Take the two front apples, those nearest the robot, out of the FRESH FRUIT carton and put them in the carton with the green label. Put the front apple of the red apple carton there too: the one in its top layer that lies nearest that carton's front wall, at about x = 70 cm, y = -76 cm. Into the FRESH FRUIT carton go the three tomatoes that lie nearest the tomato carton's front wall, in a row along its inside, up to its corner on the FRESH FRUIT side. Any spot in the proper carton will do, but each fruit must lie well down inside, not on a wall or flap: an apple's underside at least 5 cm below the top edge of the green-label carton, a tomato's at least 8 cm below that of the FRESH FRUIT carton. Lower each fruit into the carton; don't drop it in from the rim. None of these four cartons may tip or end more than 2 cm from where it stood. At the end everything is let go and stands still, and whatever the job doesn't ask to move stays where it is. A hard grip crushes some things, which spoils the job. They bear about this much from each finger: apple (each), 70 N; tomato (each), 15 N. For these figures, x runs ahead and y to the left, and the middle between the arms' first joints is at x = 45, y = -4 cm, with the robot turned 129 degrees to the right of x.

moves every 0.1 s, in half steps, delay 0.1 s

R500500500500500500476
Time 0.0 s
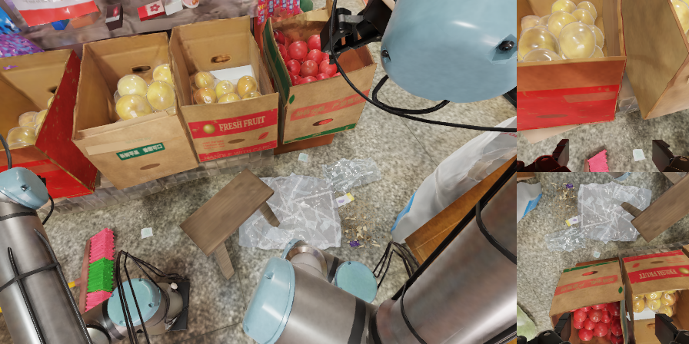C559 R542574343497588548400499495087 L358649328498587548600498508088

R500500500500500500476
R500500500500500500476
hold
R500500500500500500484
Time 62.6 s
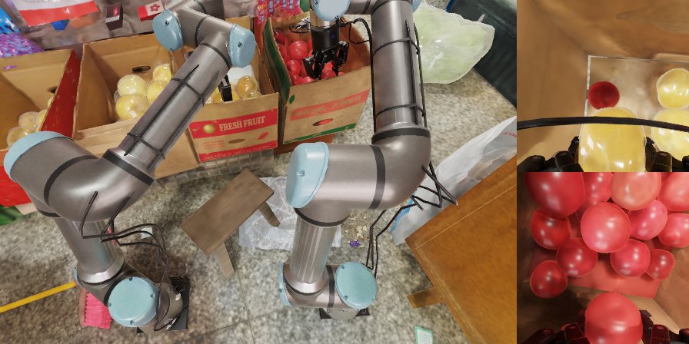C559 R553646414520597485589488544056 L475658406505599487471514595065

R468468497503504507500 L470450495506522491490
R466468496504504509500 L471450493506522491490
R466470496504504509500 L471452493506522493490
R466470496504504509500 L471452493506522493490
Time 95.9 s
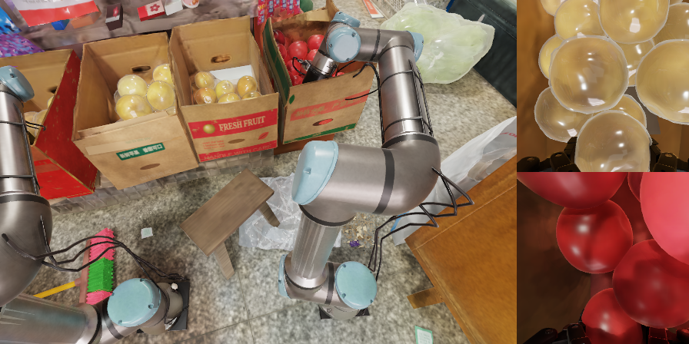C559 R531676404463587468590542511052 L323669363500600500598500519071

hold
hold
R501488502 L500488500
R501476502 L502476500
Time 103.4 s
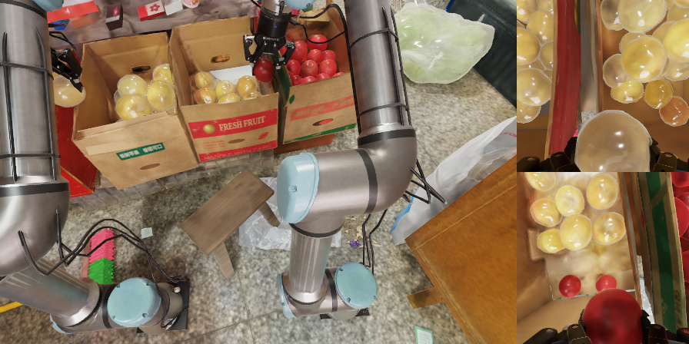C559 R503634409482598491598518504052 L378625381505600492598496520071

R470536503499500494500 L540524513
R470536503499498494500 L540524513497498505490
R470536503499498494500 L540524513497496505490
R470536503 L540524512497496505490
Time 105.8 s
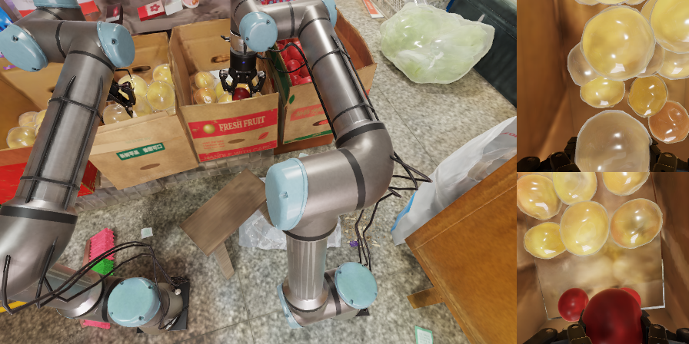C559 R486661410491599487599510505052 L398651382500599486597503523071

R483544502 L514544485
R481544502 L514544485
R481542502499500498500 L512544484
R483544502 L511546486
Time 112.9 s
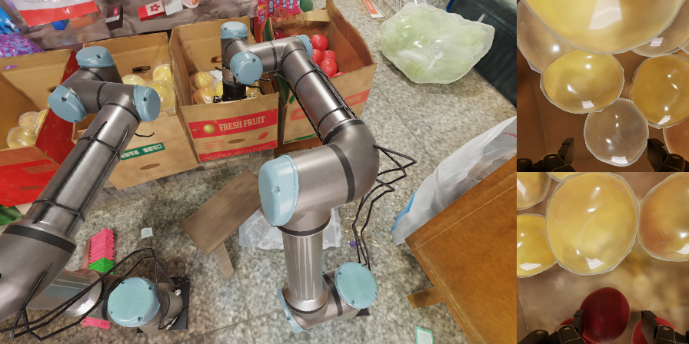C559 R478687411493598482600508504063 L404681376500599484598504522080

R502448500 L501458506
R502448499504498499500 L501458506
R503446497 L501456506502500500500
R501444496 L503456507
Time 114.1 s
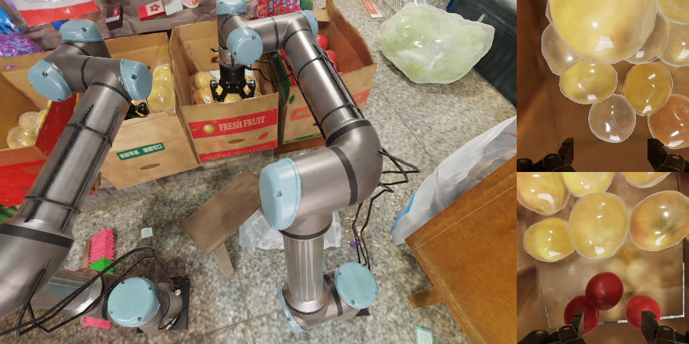C559 R479669410494599486600507506063 L404665378500599486598503522080

R499446487506498499500 L504456507
R499446487 L504454507504500499500
R499446487 L504456507504500499500
R501446488504500499524 L504456507504500501508
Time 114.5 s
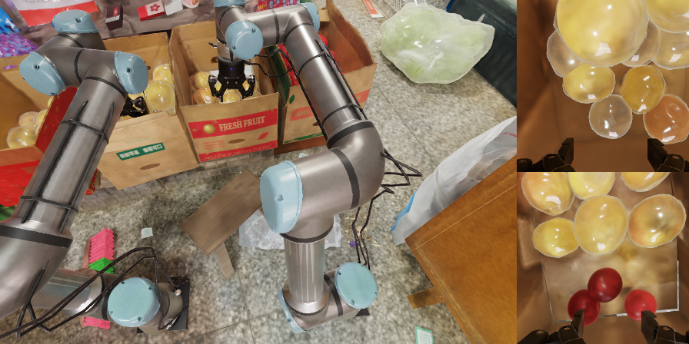C559 R479663409494599488599507507063 L404660378500599488598503522080

R501446488505500497524 L504458507504500501508
R501446488507500497524 L504458507504500501508
R501446488507498497524 L504458507504500501508
R499446487506498499517 L504458507504500499500
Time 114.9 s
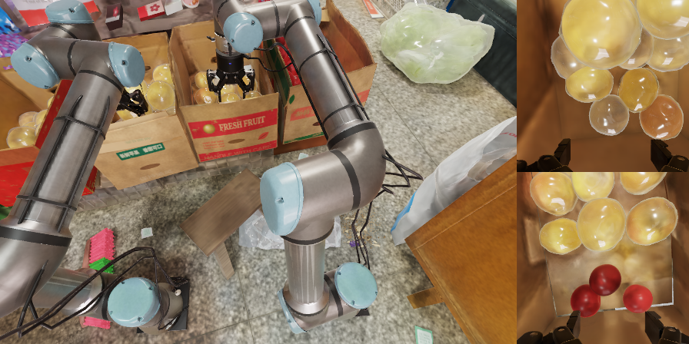C559 R479658408495599489600506507078 L405655379500599490597502522087

R499446487506498499500 L504456507506500499500
R499446487 L504456507
R499446487 L504456507
R501446488504498499500 L504456507504500501500
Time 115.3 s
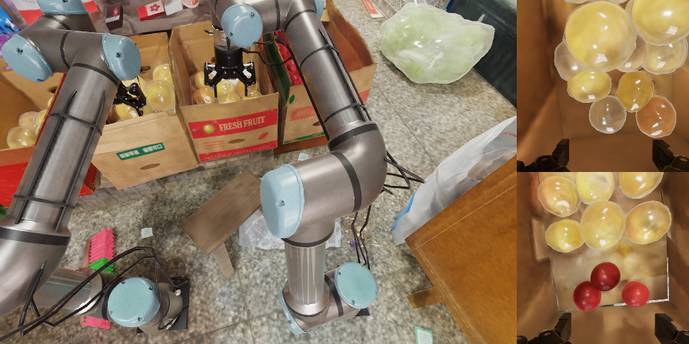C559 R479652406495600491600506508087 L405650380500600492597502522088

R501446488 L504458509504500501500
R501448488506498499500 L504458509
R499448487506498499500 L506458510504500499500
R499448487506498499500 L506458508
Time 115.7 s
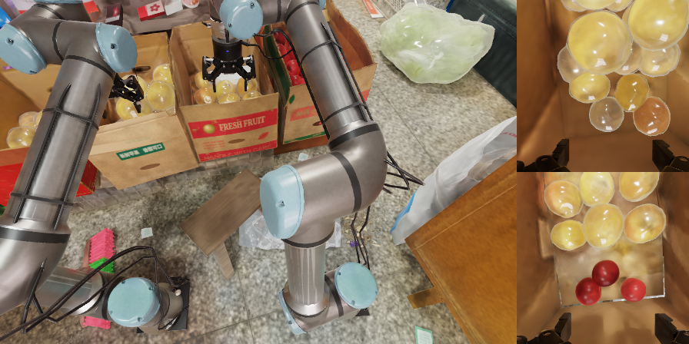C559 R479646405495600493599505509087 L405644381500600494597502522088

R499446485506498499500 L506458508504500499500
R501446486 L506456508504500499500
R501446486505498497500 L504456507506500499500
R501446486 L504456507
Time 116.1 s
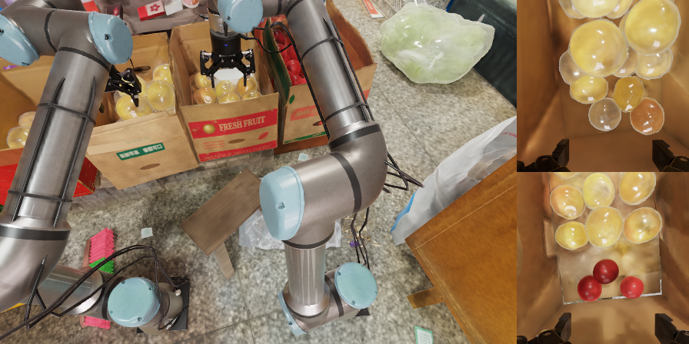C559 R479640404495600495599505510087 L406639382500600496597501522088

R499448487505498497500 L504458507
R499452487 L504458507504500501500
R498452489504500499500 L504458507
R499450487506500499500 L504458507504500501500
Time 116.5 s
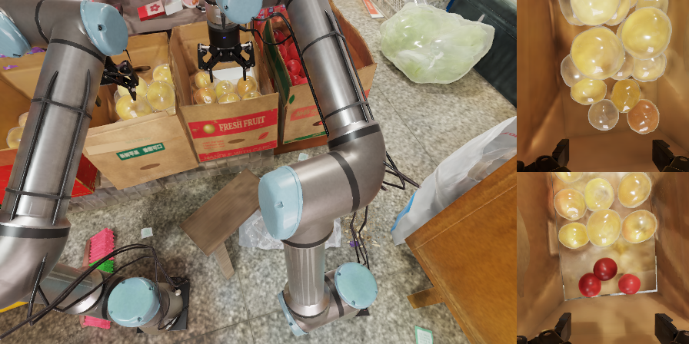C559 R479634402496600497599504510087 L406634382500600498597500522088

R500456490 L504462507
R500468492 L505472505
R499480496 L503482505
R499488498 L503490503
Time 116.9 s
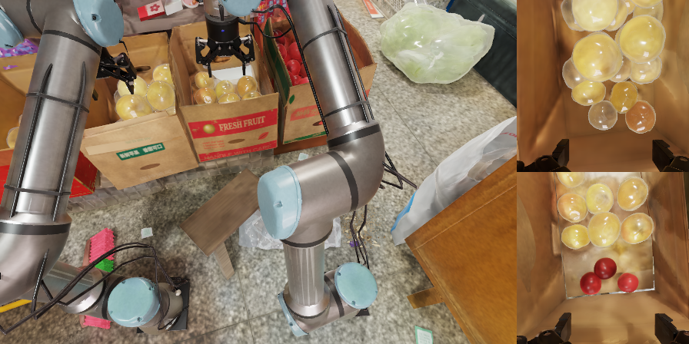C559 R479629401496600499599504510087 L406630383500600499597500522088

R500494498 L501496502
hold
hold
hold
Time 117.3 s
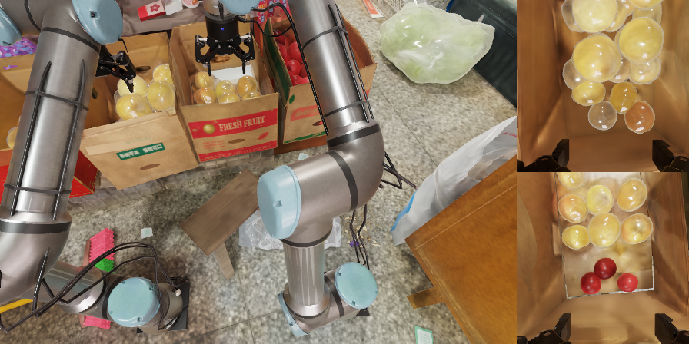C559 R479628401497600499599503510087 L406629383500600499597500522088

hold
hold
hold
hold
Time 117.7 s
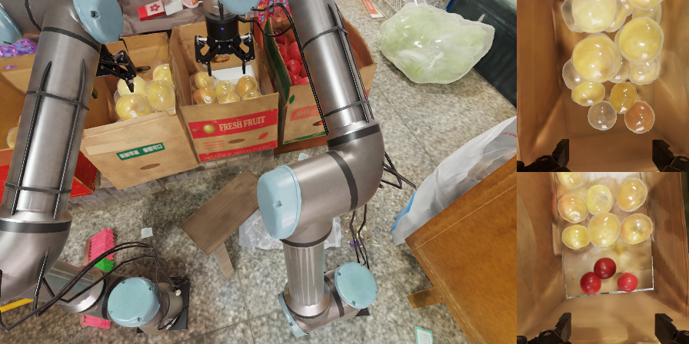C559 R479628401497600499599503510087 L407629383500600499597500522088

hold
hold
hold
hold
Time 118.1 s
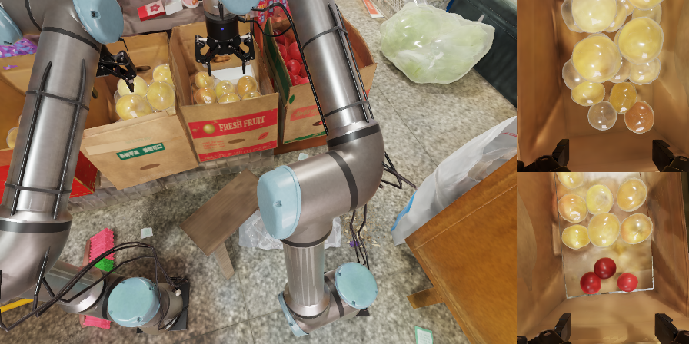C559 R479628401497600499599503510087 L407629383500600499597500522088

hold
hold
hold
hold
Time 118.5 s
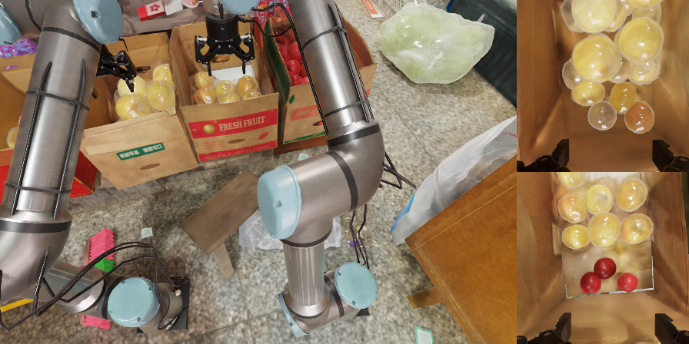C559 R479628401497600499599503510087 L407629383500600499597500522088

done
